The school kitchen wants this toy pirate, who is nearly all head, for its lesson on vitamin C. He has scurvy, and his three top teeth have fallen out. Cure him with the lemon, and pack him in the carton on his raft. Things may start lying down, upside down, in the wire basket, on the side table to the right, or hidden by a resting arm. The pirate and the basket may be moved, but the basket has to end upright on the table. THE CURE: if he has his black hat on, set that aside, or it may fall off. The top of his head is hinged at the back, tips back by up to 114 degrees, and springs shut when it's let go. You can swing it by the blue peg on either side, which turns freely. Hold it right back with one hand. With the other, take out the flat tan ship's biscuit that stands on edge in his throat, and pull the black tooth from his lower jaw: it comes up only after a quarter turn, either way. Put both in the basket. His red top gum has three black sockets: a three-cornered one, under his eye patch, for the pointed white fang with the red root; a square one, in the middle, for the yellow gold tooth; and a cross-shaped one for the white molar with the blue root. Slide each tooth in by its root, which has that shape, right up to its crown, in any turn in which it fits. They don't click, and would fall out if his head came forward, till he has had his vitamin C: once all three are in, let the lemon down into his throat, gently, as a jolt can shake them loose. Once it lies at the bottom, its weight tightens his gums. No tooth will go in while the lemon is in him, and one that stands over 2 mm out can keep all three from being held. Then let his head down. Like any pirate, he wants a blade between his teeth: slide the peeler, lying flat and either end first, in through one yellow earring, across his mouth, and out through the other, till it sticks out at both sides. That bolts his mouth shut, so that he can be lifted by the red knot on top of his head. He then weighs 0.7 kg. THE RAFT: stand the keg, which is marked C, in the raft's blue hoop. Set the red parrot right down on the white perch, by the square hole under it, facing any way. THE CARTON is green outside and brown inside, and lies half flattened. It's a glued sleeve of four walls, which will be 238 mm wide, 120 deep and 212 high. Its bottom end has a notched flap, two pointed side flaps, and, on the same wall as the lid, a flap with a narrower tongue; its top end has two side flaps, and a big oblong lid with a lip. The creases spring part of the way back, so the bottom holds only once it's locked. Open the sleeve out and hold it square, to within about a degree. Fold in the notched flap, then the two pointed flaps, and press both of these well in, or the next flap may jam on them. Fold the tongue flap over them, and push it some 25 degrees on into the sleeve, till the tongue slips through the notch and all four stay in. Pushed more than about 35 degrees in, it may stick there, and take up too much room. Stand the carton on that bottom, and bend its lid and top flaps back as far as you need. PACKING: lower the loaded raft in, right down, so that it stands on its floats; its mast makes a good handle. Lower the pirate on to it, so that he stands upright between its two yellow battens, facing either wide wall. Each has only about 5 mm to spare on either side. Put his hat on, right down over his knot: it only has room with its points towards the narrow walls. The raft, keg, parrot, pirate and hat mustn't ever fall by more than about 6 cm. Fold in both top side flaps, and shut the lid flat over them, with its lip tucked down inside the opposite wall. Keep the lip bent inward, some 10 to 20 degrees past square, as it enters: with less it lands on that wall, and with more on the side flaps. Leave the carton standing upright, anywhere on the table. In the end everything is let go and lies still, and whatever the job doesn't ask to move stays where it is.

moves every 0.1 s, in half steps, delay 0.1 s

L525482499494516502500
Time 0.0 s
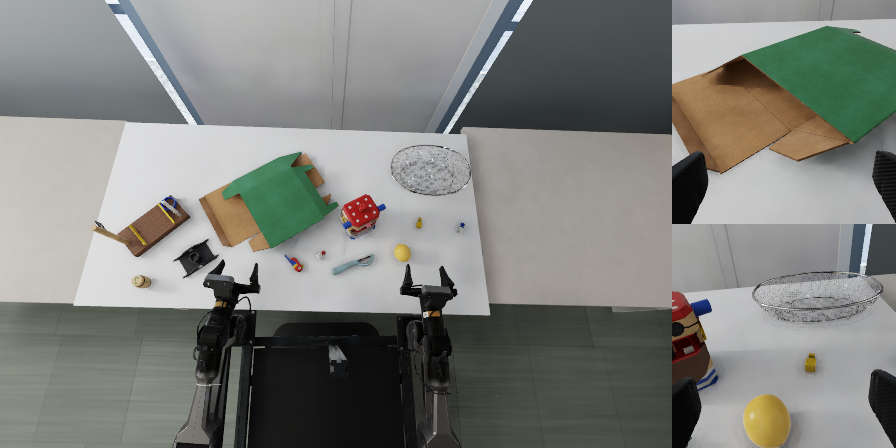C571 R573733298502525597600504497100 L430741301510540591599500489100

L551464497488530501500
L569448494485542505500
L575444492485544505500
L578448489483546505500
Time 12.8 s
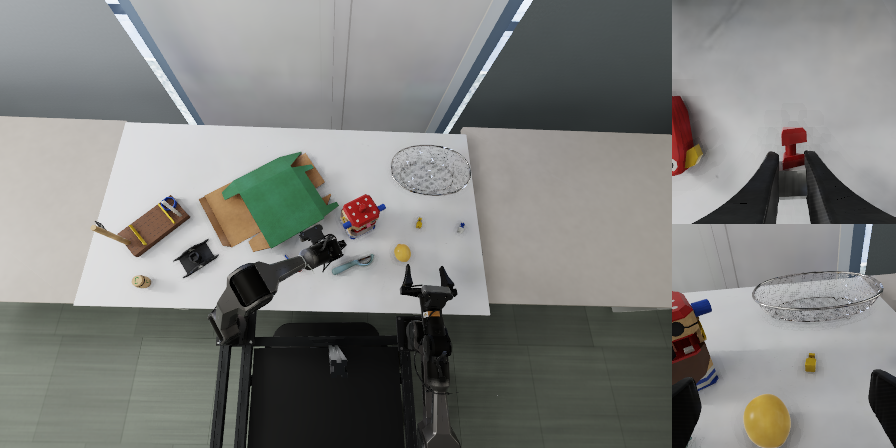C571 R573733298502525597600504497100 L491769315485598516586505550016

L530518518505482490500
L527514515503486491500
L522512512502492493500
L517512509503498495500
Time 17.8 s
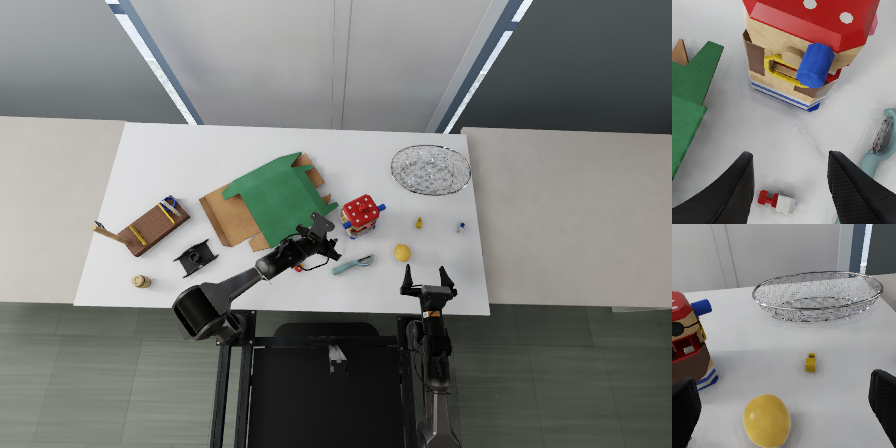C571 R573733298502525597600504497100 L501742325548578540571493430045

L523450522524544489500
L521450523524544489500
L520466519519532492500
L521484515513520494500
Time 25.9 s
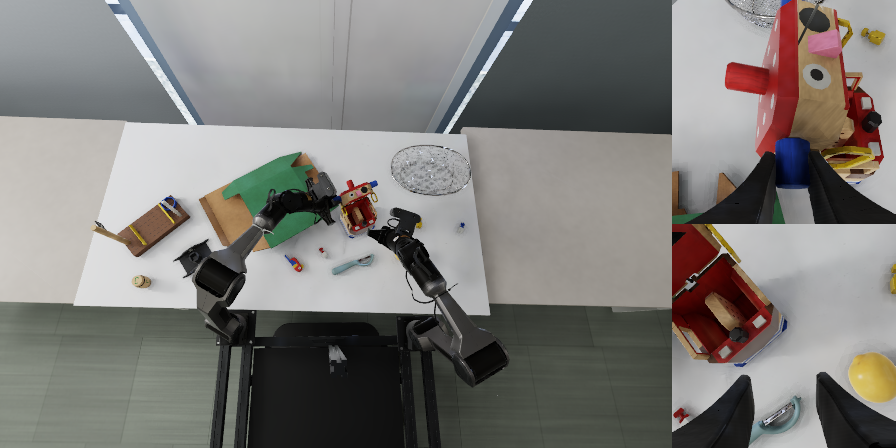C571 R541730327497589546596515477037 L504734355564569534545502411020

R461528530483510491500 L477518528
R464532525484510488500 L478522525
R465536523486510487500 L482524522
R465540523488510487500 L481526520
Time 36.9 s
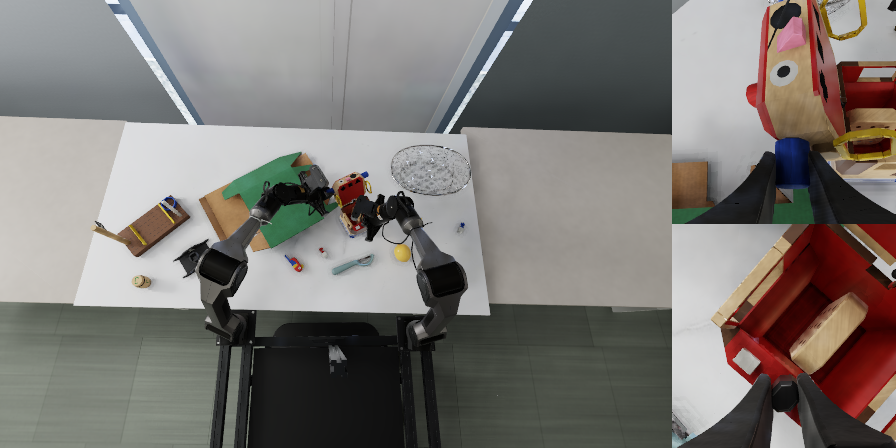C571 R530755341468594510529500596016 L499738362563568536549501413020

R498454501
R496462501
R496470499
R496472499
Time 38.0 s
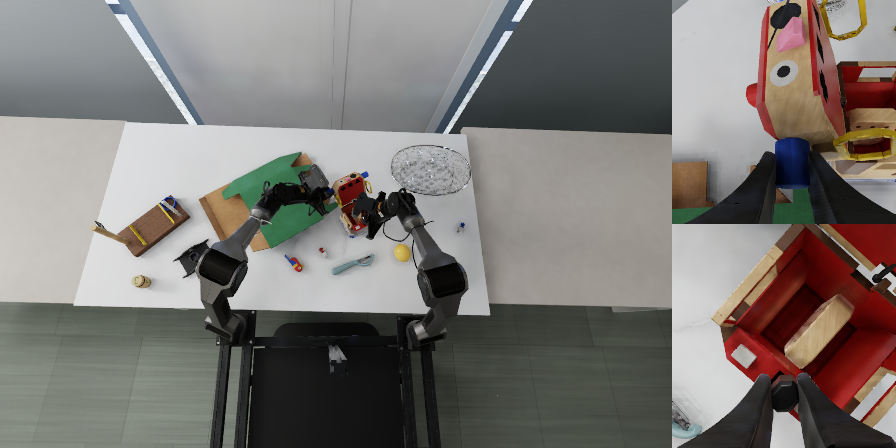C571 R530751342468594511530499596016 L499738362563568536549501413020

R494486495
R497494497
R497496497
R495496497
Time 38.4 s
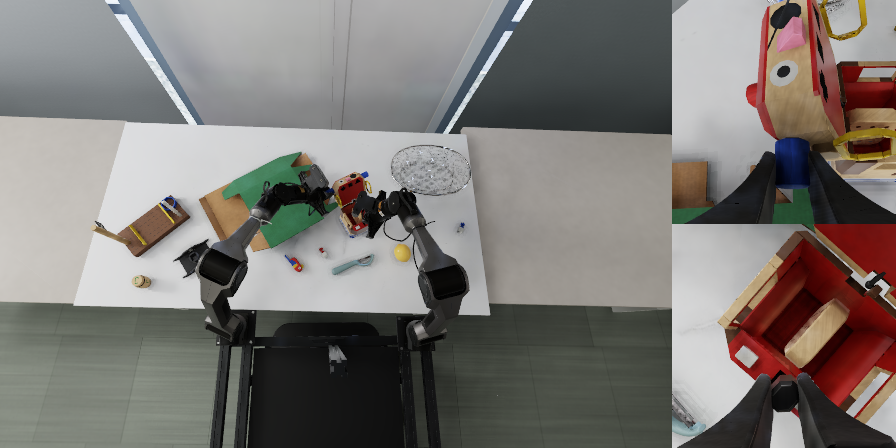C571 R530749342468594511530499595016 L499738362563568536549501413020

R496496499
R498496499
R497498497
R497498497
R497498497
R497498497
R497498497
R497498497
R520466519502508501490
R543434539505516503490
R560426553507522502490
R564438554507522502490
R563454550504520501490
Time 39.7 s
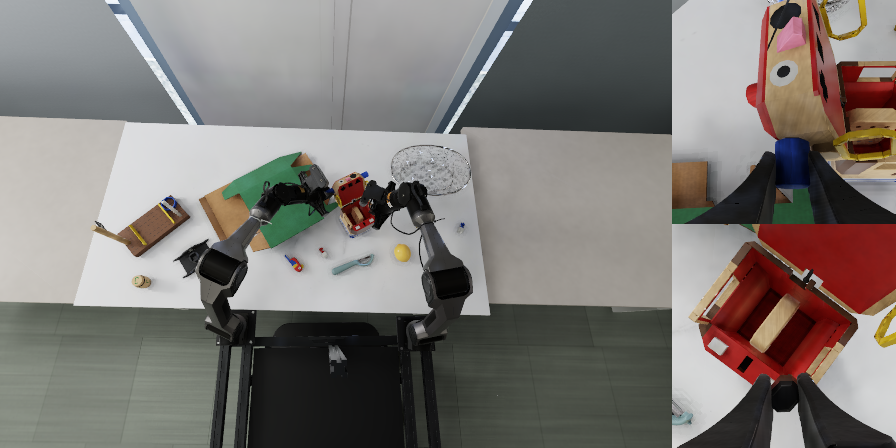C571 R539737351468593519541496591016 L499738362563568536549501413020

R561472553504520501490
R565490556504522501490
R566504560504522501490
R568516561504522501490
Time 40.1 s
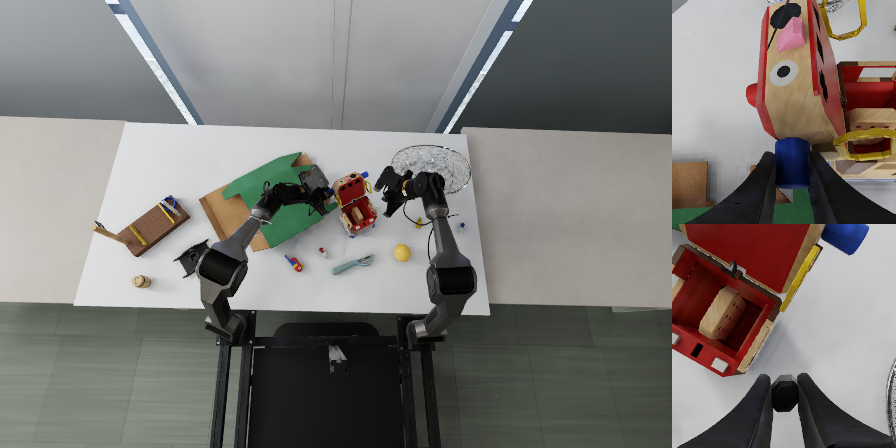C571 R549733359469592525551494586016 L499738362563568536549501413020

R567524564504522501490
R565530566506524500490
R544524550506516500490
R544528550506516500490
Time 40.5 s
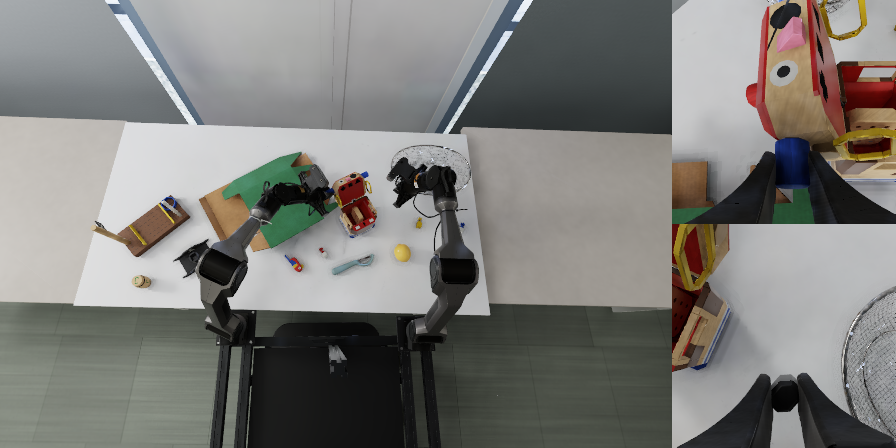C571 R559736367472591530560492579016 L499738362563568536549501413020

R547534555506518500490
R559542564509522502490
R543534548507516502490
R543536548507516502490
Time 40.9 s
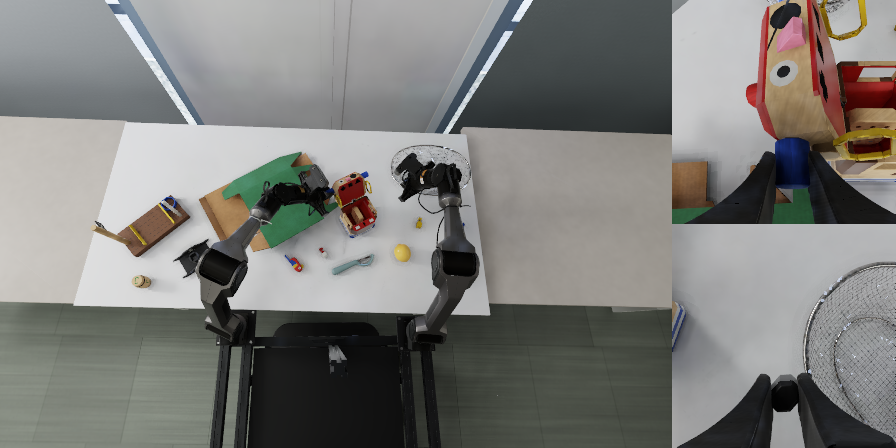C571 R566741374475590535567490574016 L499738362563568536549501413020

R543538552507516502490
R552544562509520502490
R539536547507516502490
R541536546507516502490
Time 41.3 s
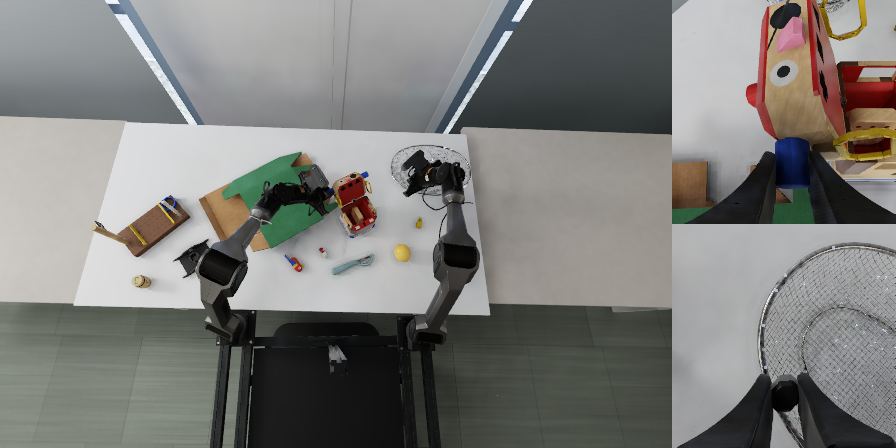C571 R573747381478589539573488568016 L499738362563568536549501413020

R544538552507518504490
R554544561509520503490
R541534546507516502490
R543532546507516502490
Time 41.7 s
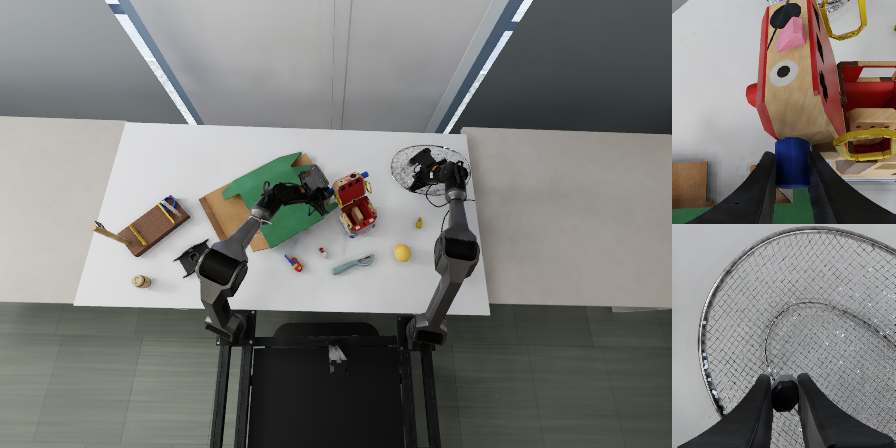C571 R581753387481588544578487561016 L499738362563568536549501413020

R547532553507518504490
R558536562509522503490
R545530545507518502490
R539530539507516502490
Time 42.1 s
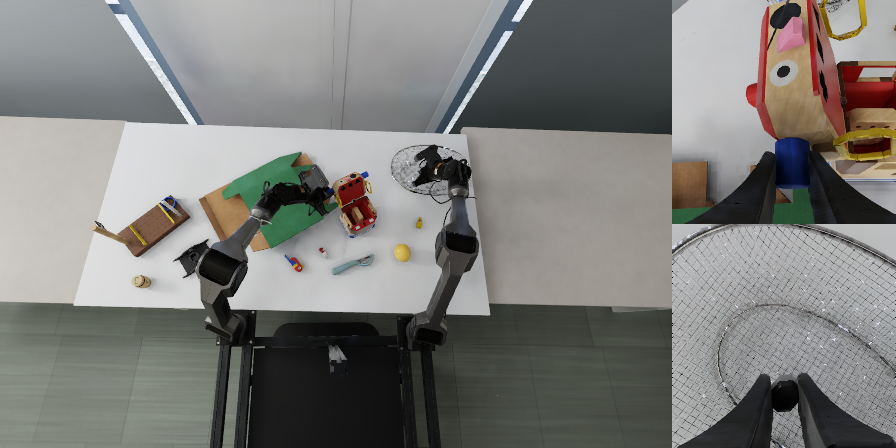C571 R588757395484586548584487553016 L499738362563568536549501413020

R534530538506514500490
R537532539506512500490
R535532533506512500490
R525534522504508499490
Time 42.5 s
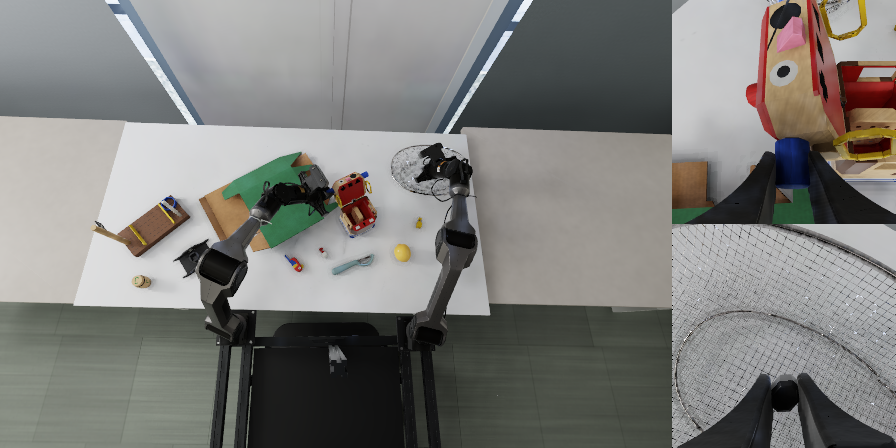C571 R592761400486585551587486547016 L499738362563568536549501413020

R515532514504506499490
R510528512
R507528508
R504532505
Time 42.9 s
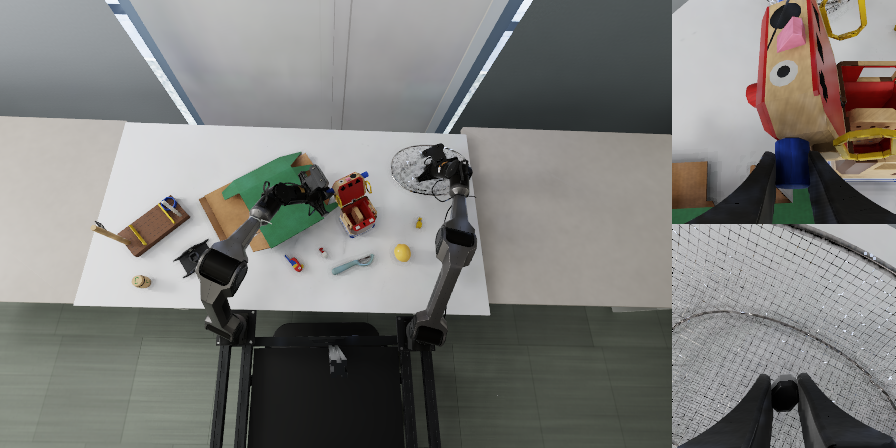C571 R594763401488584552588485545016 L499738362563568536549501413020

R503536503
R503536503
R501532502
R501526502
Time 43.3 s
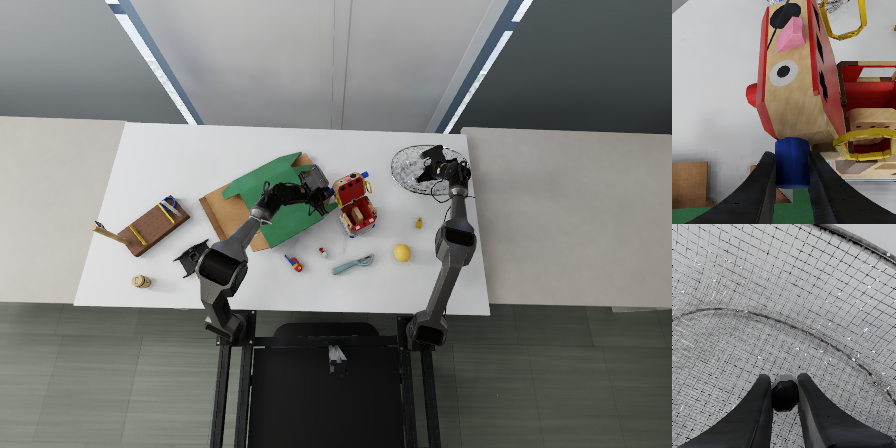C571 R594766401488584552588485544016 L499738362563568536549501413020

R501520502
R501518502500500500522
R501518502500500500522
R501516502500500500517
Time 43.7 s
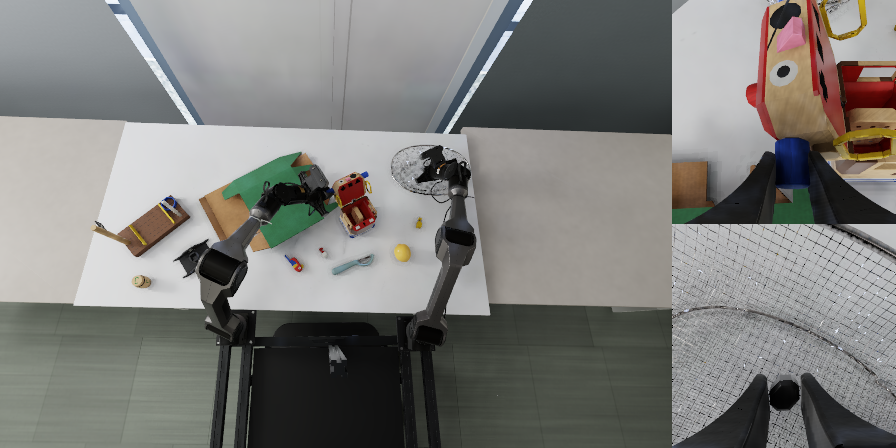C571 R594766401488584552588485544035 L499738362563568536549501413020

R501516502
R501518502
R501518502
R501516502
R501516502
R501516502
R501516502
R501516502
R501516502
R501516502
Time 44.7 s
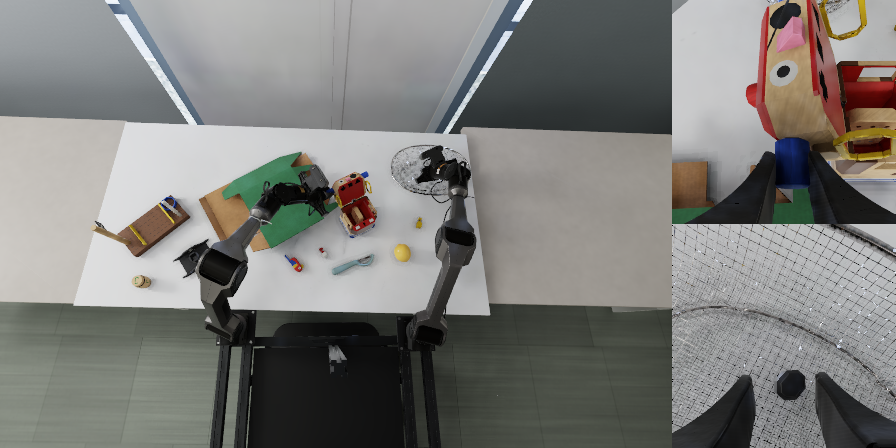C571 R594767401488584552588485544036 L499738362563568536549501413020

R501514502
R501512502
R501510502
R501510502
R501510502
R501510502
R501510502
R501510502
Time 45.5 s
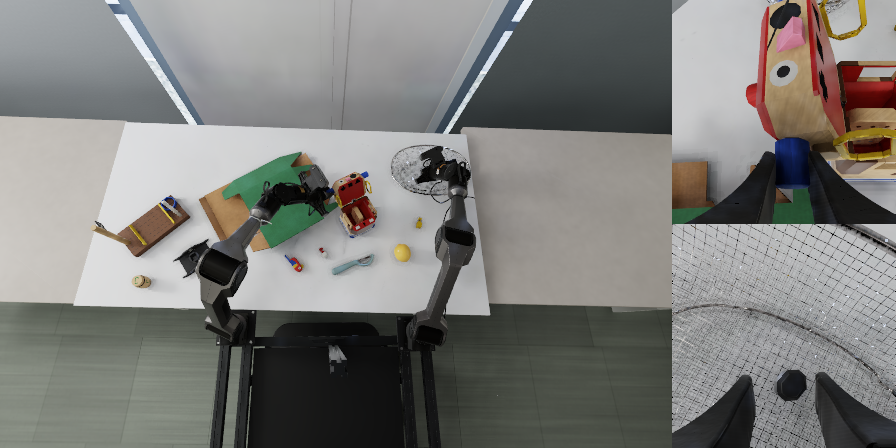C571 R594767401488584552588485545036 L499738362563568536549501413020

R500508500
R500508500
R500508500
R500506500
R500508500
R500508500
R500506500
R500508500
R500508500
R500508500
R498480480
R498452459
R476442447498500501500
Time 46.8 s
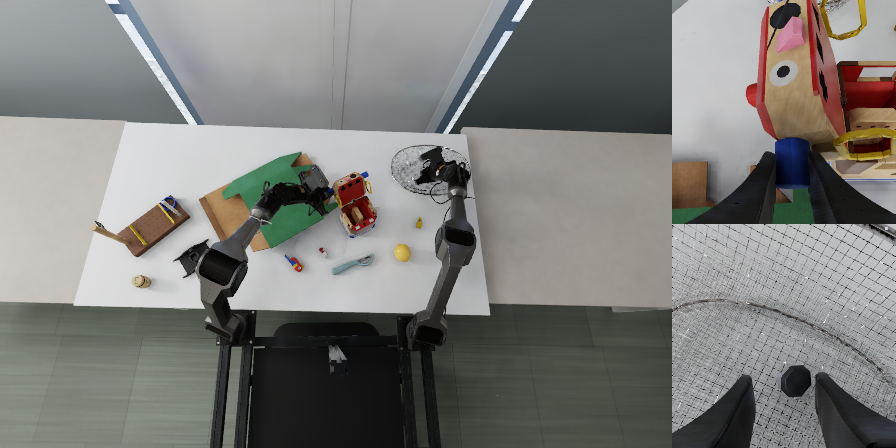C571 R594768398487586550588487545036 L499738362563569536549501413020

R458438450500500500500
R440450451498500501500
R451470467
R448472465498498501500
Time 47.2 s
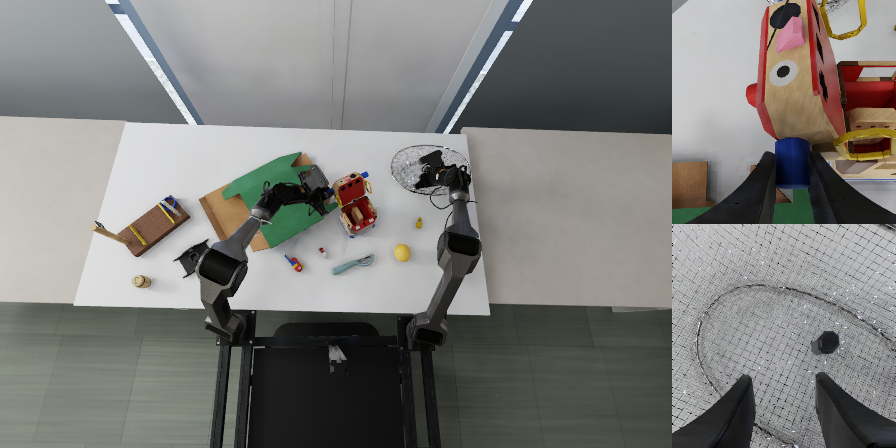C571 R586759389486586549588489545036 L499738362563569536549501413020

R444470460498498499500
R438466452496500499500
R452470464
R447470463498500501500
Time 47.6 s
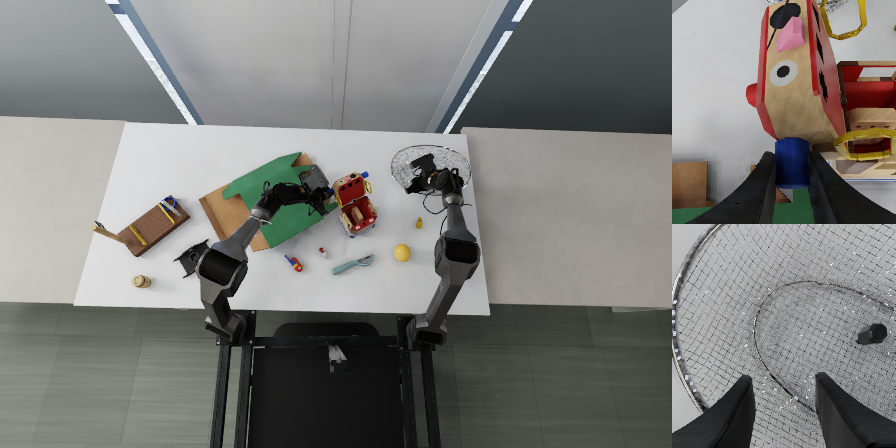C571 R578756383486587546588490546036 L499738362563569536549501413020

R446470458496500501500
R438466452
R452472464498500499500
R449474461496498499500
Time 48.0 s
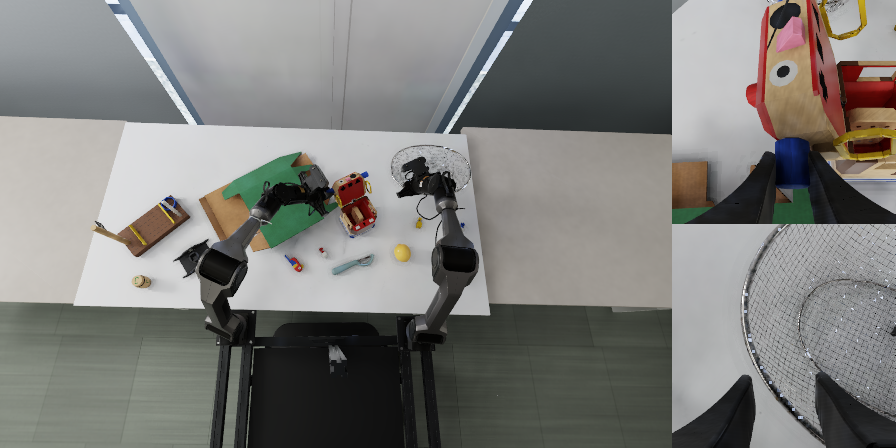C571 R568751376485588545588492546036 L499738362563569536549501413020

R445474456
R437470443492498500500
R449476455494498500500
R447478455494498500500
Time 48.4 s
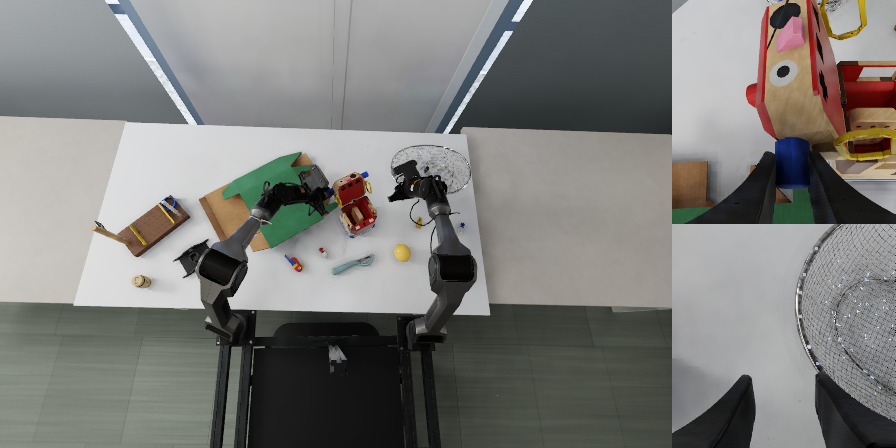C571 R559747370484589543588493547036 L499738362563569536549501413020

R445480449492500500500
R437478442492500500500
R450482452494500500500
R448484453494498500500
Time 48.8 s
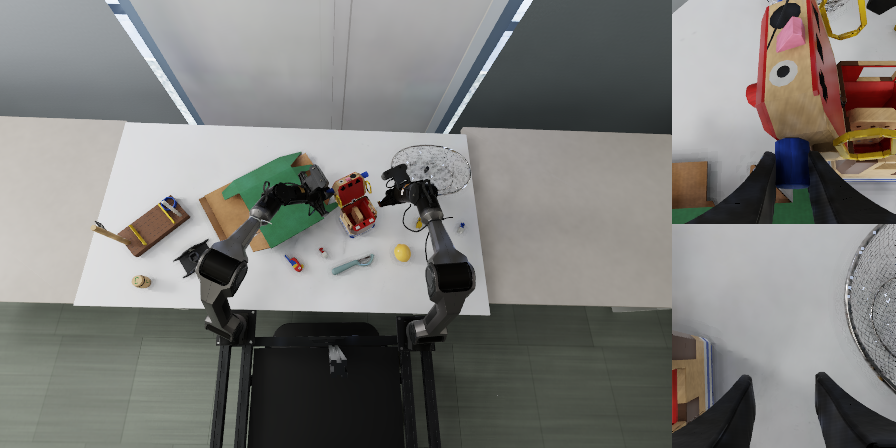C571 R551744364483590540588495548036 L499738362563569536549501413020

R445486447492498500500
R436486440490498501500
R452488452492500500500
R452494452494500500500
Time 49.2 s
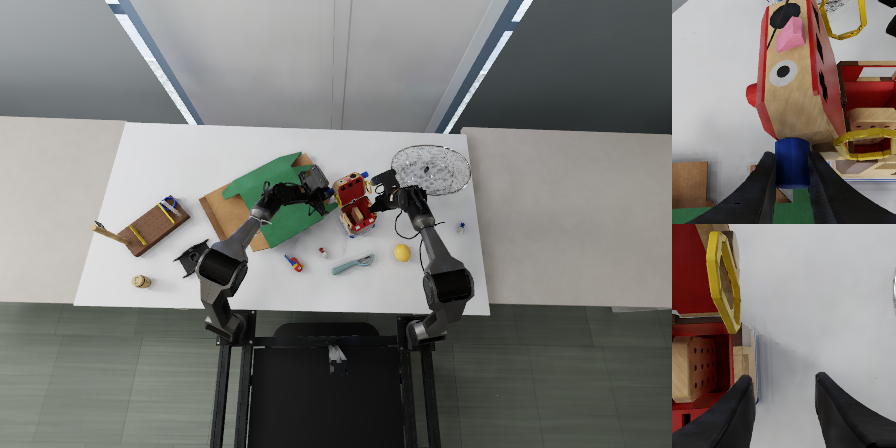C571 R541742356481591537587498549036 L499738362563569536549501413020

R452498452493500498500
R452498452493500498500
R456498457494500500500
R471498467
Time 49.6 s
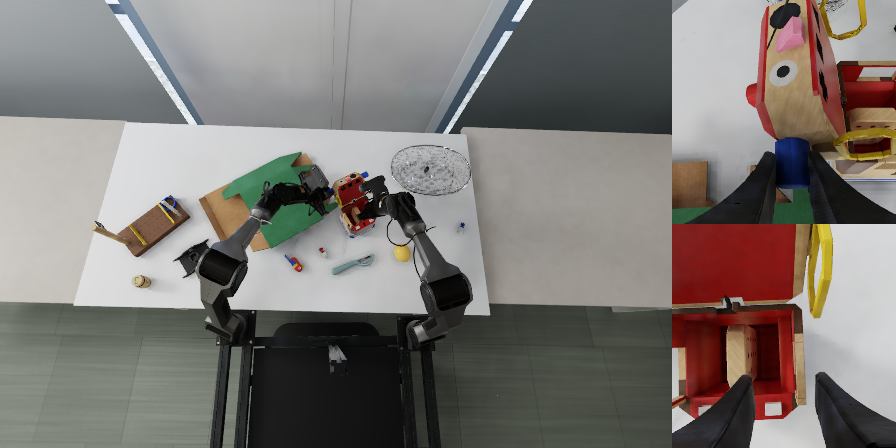C571 R533742350481592534587500549036 L499738362563569536549501413020

R481506477
R485512484
R486514489
R486514496
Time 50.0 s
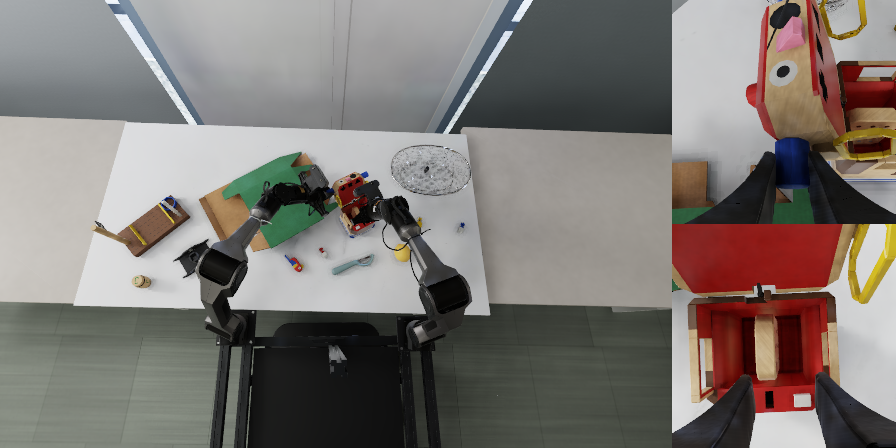C571 R530744347481593532587501549036 L499738362563569536549501413020

R487514498499498498500
R489516497
R489518497
R489518499
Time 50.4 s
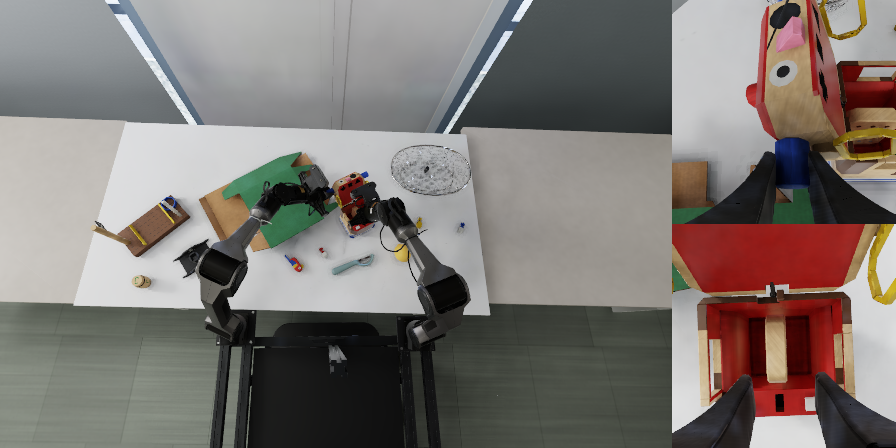C571 R528745347481593532587501549036 L499738362563569536549501413020

R493514498
R498512499
R499510498
R500508500
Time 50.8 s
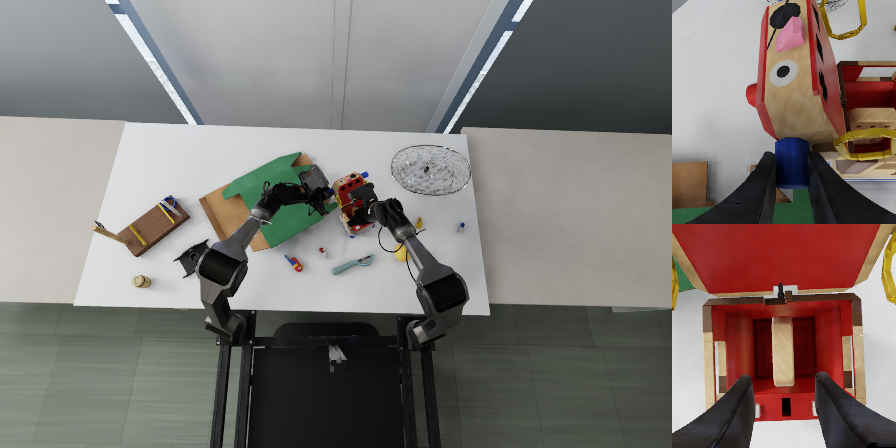C571 R527746346481593532587501549036 L499738362563569536549501413020

R500508500
R500508500
R500508500
R500506500
R500504500
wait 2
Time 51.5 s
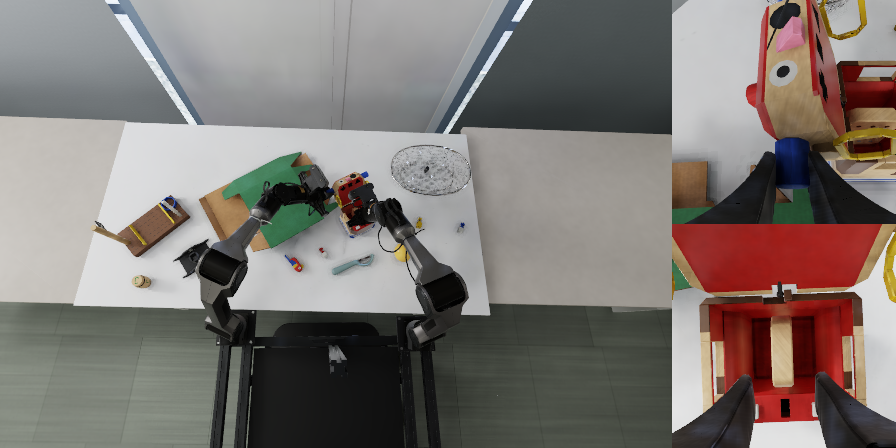C571 R527746346481593532587501549036 L499738362563569536549501413020

hold
R495522506
R493538512
R493538512
R493536511
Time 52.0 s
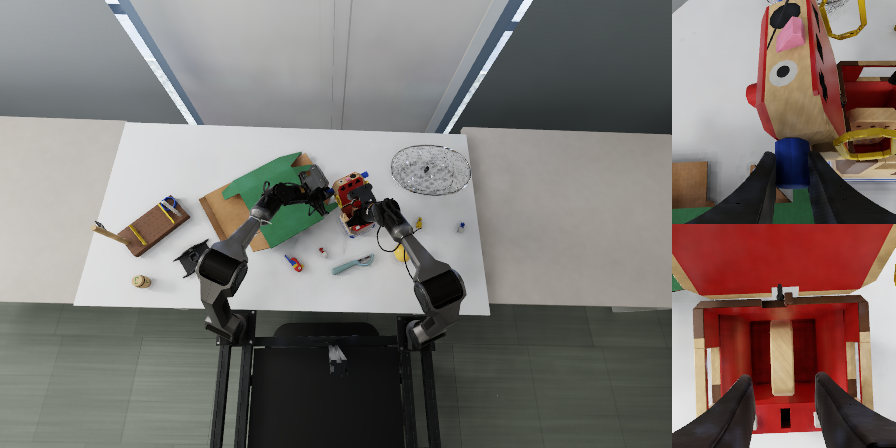C571 R527751348482593532587500549036 L499738362563569536549501413020

R493528511
R492526509
R494522508
R497516505
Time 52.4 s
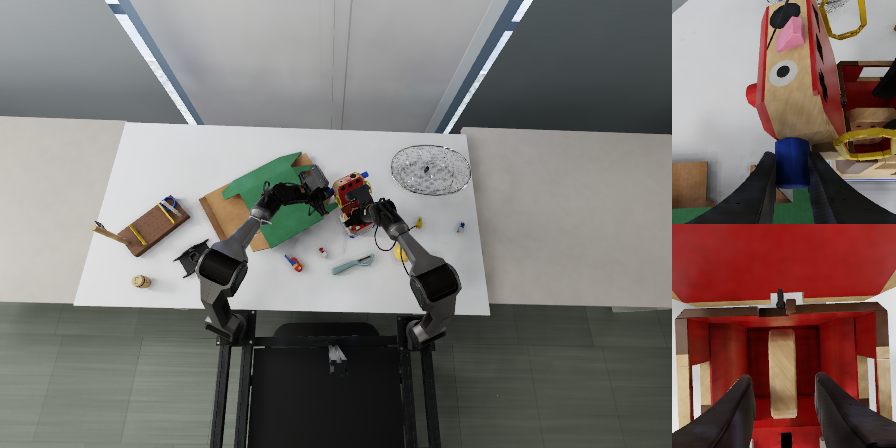C571 R526755349482593532587500549036 L499738362563569536549501413020

R497514503
R497516503
R495518506
R495516506
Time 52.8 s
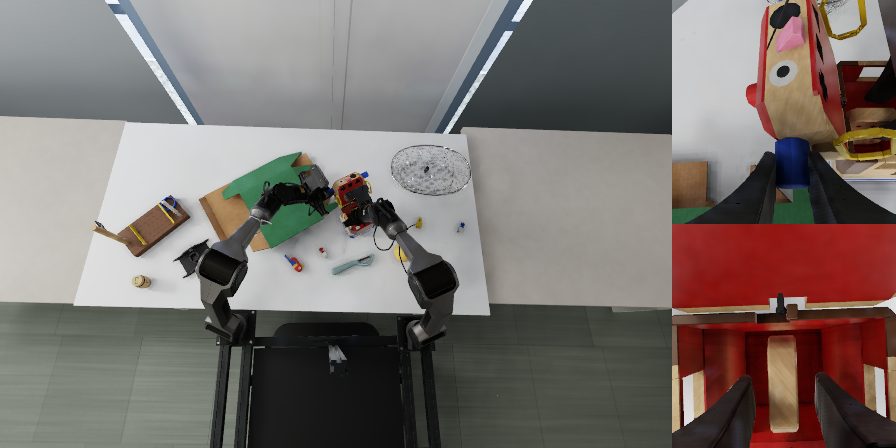C571 R525758350482593532587500549036 L499738362563569536549501413020

R497510503500500500464
R498504501501500502464
R498500501501500502478
R500500500500500500486
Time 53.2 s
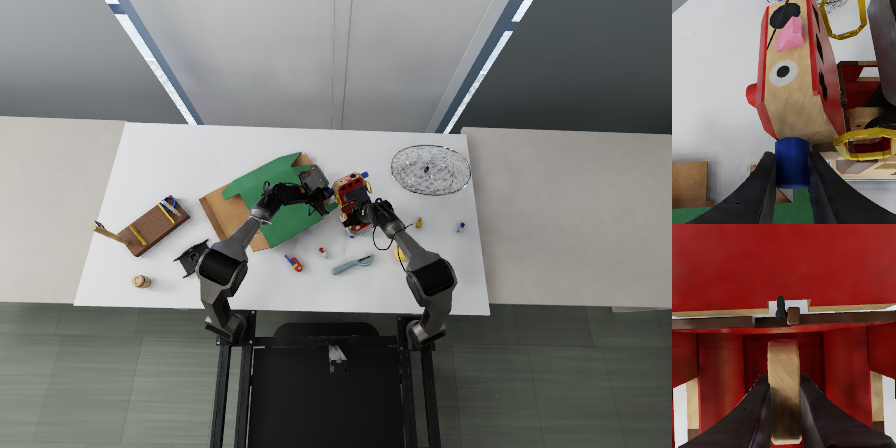C571 R525759351482593532587500549015 L499738362563569536549501413020

R500500500500502500486
R499500498499502502486
hold
hold
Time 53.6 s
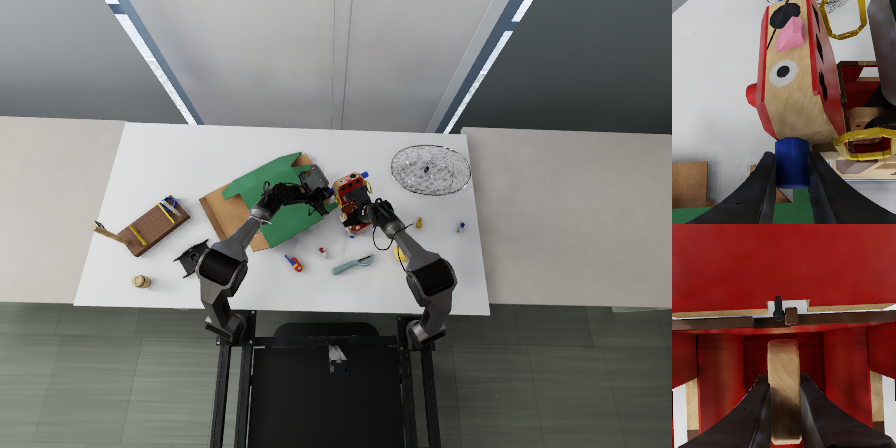C571 R525759351482593532587500549015 L499738362563569536549501413020

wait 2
R499468498
R501436498
R501406498
R502386499
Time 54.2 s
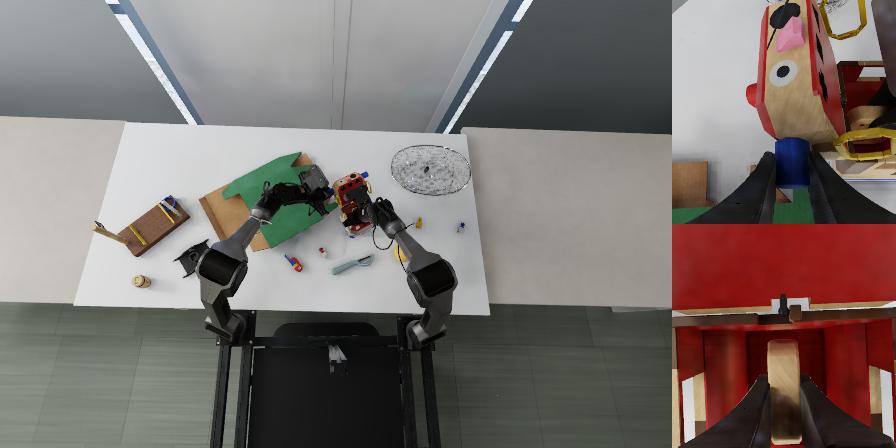C571 R525754350482593531587501549015 L499738362563569536549501413020

R507384496
R512386490
R545398483502506501490
R577404477505512503490
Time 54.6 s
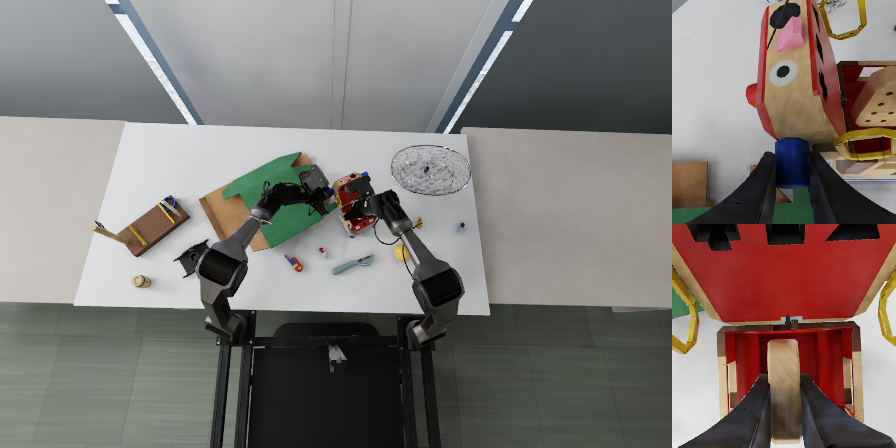C571 R526738349481593531587502549015 L499738362563569536549501413020

R594430487507516504490
R596454494506514505490
R590472501504514505490
R560482499503508503490
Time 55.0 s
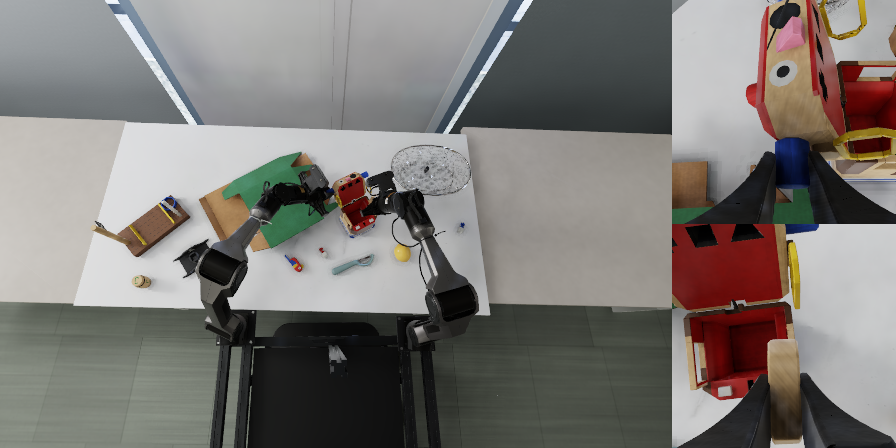C571 R543729350482591537592503539016 L499738362563569536549501413020

R555488511504508505490
R559492524506510507490
R572494537507512508490
R551496531506508505490
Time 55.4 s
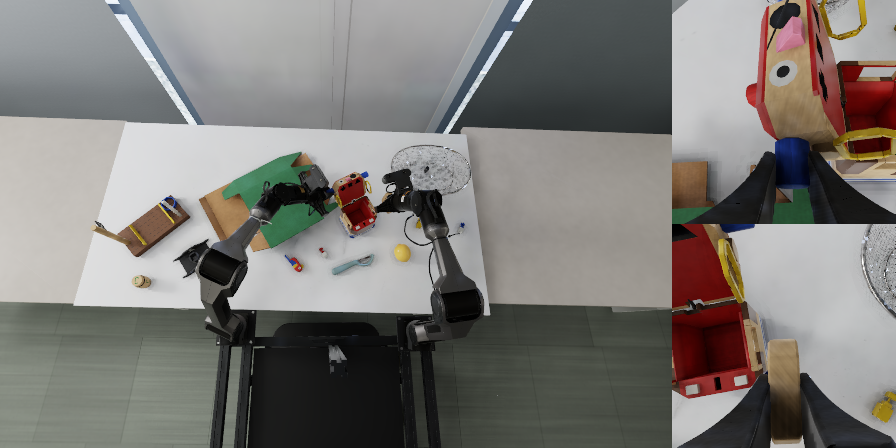C571 R552728352481590540594505534016 L499738362563569536549501413020

R547504538506508505490
R548504550507508504490
R560504563510512505490
R544500550507508504490
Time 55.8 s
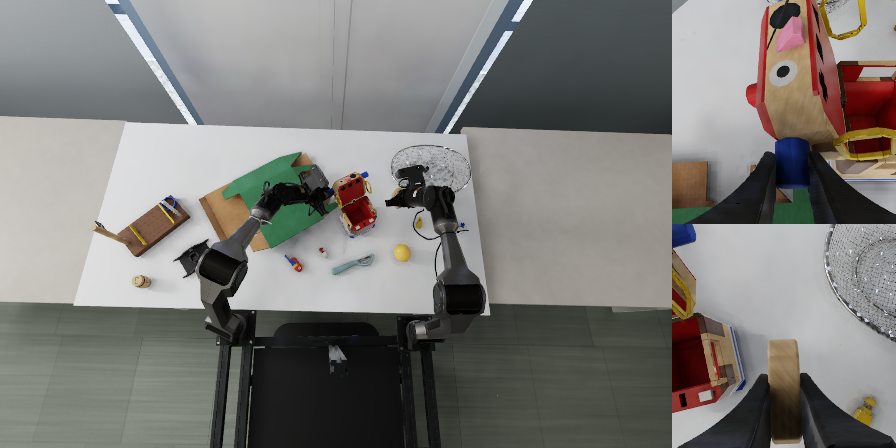C571 R560731358481589541596507529016 L499738362563569536549501413020

R542502550507508504490
R544506556507508504490
R555510567508510506490
R542504550507508504490
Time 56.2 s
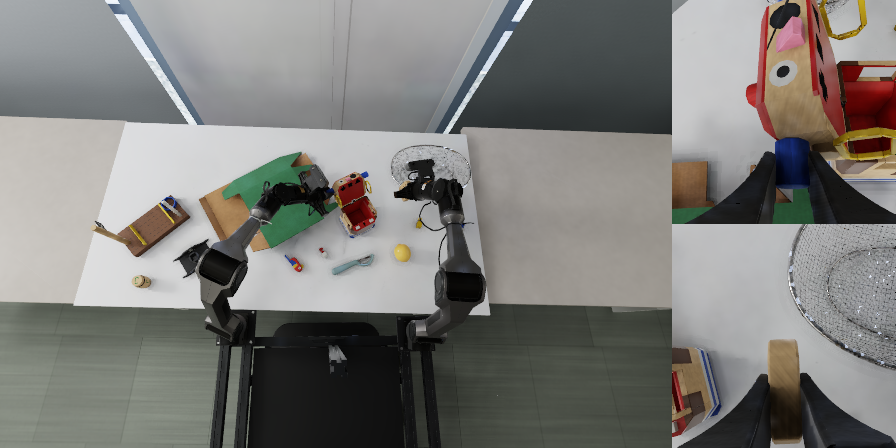C571 R568734366481588544597509523016 L499738362563569536549501413020

R542506550507508504490
R546508555509508503490
R555510567510510505490
R542504550507508504490
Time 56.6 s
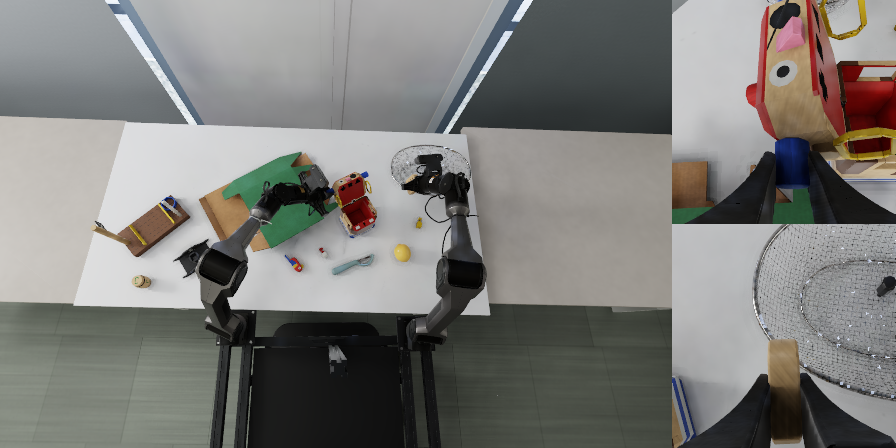C571 R575738374481586547598511518016 L499738362563569536549501413020

R543506548507508504490
R547508553507508504490
R558512562507510504490
R545506545507508502490
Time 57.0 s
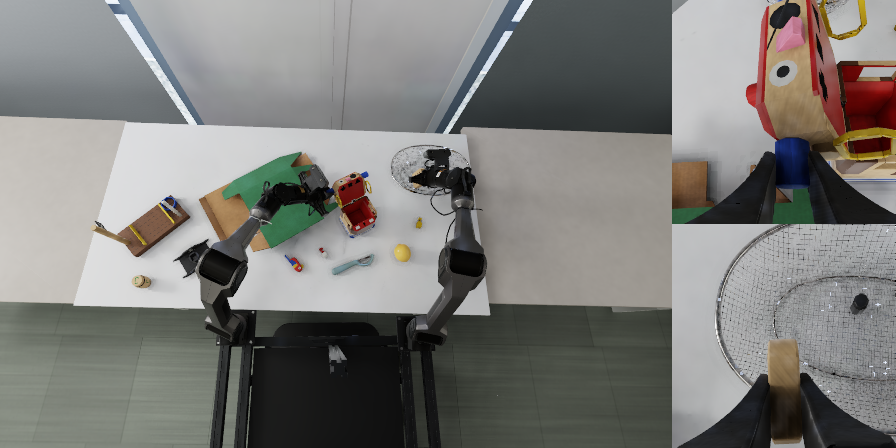C571 R583742382482585549598514513016 L499738362563569536549501413020

R546506543507508502490
R553506545507508504490
R564508554510510505490
R549504538507508504490
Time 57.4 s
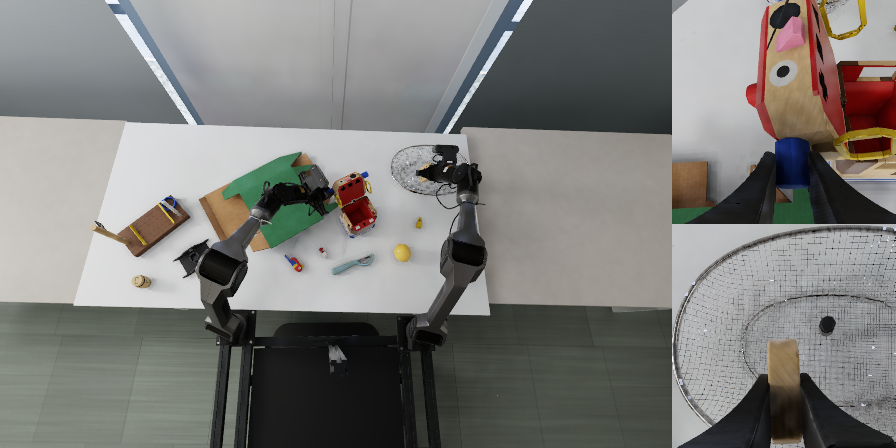C571 R592746390483583553599516507016 L499738362563569536549501413020

R551504531505506503490
R558504533506508505490
R572506537506510505490
R552504522504506505490
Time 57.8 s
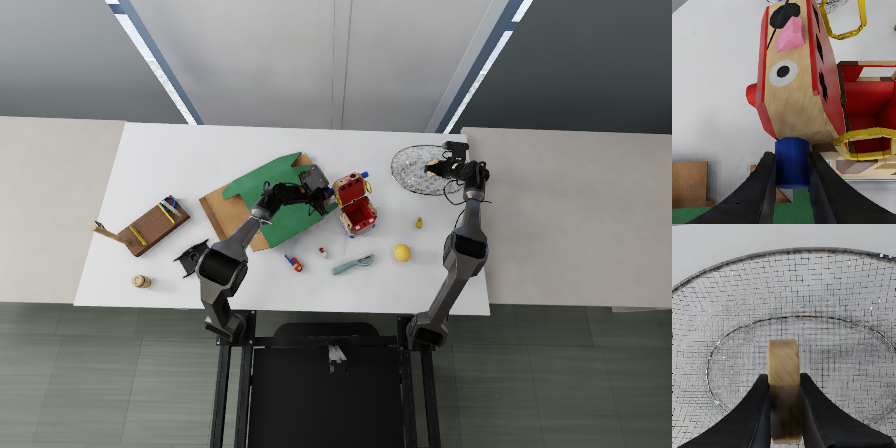C571 R601749395484581556599517503016 L499738362563569536549501413020

R548510513503506503490
R541510511504504505490
R541512511503504503490
R538508510
